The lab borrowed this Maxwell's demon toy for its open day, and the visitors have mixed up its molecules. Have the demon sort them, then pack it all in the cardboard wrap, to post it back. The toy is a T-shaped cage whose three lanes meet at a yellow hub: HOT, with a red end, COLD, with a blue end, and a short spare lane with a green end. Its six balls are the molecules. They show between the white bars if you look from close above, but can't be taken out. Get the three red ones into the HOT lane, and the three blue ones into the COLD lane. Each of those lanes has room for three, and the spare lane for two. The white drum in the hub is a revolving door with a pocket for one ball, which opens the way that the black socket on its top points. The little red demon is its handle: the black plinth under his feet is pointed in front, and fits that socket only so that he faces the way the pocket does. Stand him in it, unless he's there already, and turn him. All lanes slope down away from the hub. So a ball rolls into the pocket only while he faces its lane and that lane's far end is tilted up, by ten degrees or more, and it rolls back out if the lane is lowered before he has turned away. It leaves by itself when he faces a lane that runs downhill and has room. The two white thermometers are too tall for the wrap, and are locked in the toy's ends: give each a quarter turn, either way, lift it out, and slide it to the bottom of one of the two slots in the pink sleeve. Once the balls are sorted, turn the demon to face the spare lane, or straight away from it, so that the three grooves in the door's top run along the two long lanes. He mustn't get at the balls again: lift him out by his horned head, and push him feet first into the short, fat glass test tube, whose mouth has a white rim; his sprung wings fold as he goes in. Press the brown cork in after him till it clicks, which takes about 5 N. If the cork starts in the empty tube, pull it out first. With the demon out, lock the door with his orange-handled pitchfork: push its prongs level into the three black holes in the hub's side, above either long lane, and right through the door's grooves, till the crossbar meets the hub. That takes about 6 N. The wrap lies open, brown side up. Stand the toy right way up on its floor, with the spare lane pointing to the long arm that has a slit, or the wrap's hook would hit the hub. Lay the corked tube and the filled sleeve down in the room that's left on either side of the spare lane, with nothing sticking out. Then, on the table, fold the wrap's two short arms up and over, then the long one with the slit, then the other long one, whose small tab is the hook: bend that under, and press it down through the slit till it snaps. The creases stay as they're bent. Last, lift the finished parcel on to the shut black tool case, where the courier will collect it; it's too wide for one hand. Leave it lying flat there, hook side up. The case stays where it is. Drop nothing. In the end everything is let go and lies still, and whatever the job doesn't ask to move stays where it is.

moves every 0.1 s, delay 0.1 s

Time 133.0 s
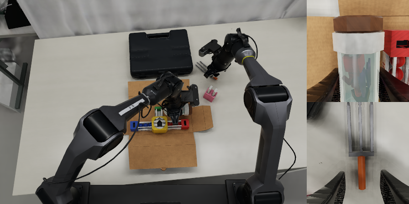C566 R560710377491599508576501565041 L517708332513599501506500400040

R496516503 L501519499
R496511502 L501515499
R496506502 L501512498
R496503501 L501509498
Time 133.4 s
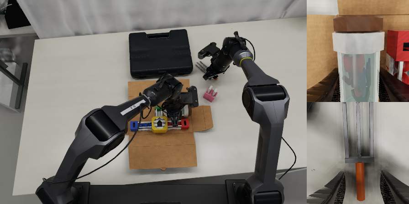C566 R560713377491599509576501565041 L517711332513599501506500400040

R496502501 L501508498
R496502501 L501508498
R497502501 L501508498
R498501500 L501507498
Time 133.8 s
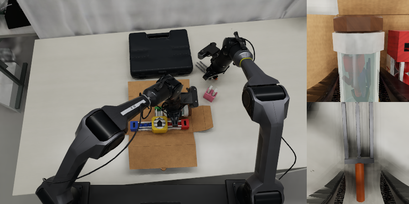C566 R560713378491599509576501565041 L517711332513599501506501400040

R498501500 L501504498
L501501499
hold
hold
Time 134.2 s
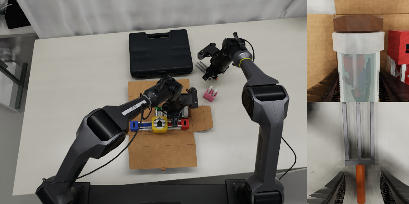C566 R560714378491599510576500565041 L517713331513599501506500400040

hold
hold
R500499500500500500460 L500500500500500500514
R500499500500500500460 L500500500500500500508
R500499500500500500475 L500500500500500500506
